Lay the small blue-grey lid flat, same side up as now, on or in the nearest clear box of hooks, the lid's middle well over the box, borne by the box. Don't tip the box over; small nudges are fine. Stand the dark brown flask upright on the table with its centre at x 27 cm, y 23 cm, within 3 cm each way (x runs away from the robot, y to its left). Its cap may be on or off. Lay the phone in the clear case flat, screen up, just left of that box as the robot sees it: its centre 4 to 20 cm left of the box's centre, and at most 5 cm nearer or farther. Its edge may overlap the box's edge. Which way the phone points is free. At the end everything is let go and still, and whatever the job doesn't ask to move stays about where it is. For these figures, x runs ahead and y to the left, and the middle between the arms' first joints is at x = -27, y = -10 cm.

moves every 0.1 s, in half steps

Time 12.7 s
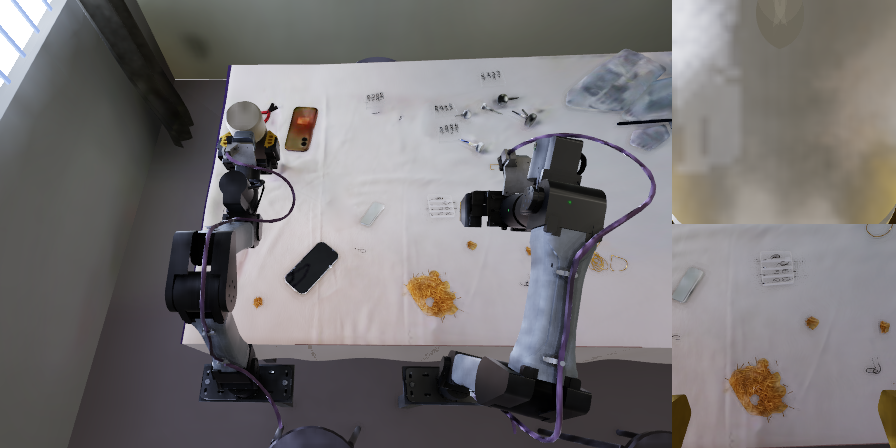C563 R575663338501588548600501496093 L449676401502483599600500498079

L427516526500484500490
L442522522498488500490
L438532522496486501490
L437540524494486501490
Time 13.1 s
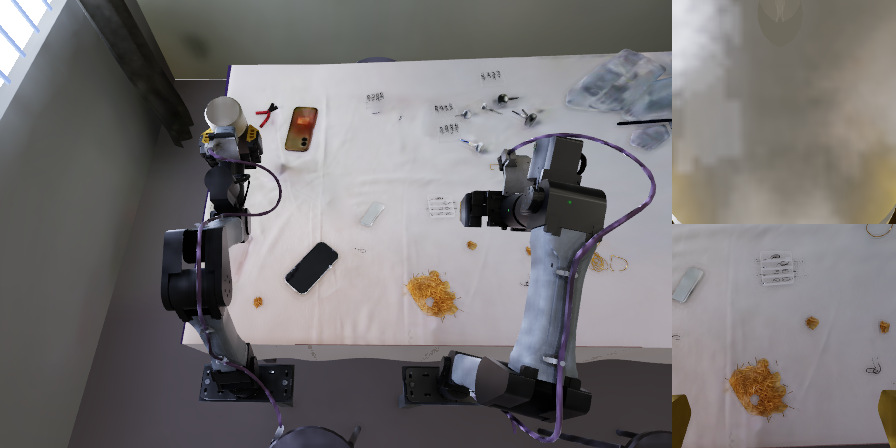C563 R575663338501588548600501496093 L437674403493481598600500507079

L431540527496486501490
L427556528496484501490
L431574525496484501490
L458566520498490500490
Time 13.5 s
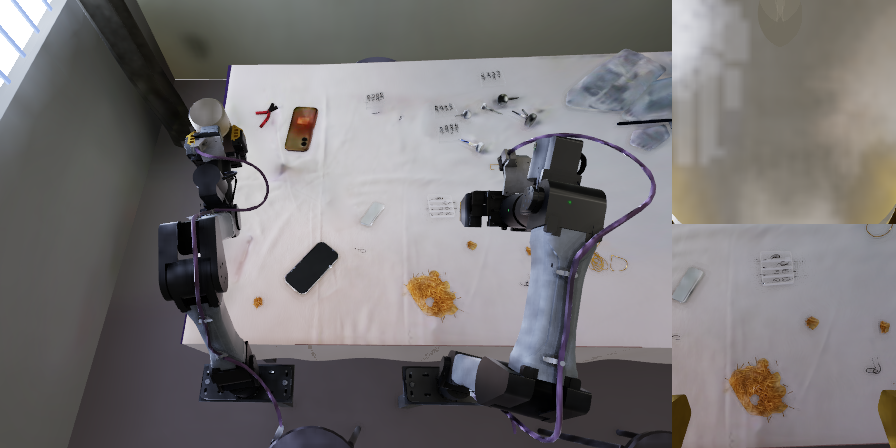C563 R575663338501588548600501496093 L425681407485485598599500515079

L483562510
L497546504506498501490
L502540502510498503490
L502544500510498501490
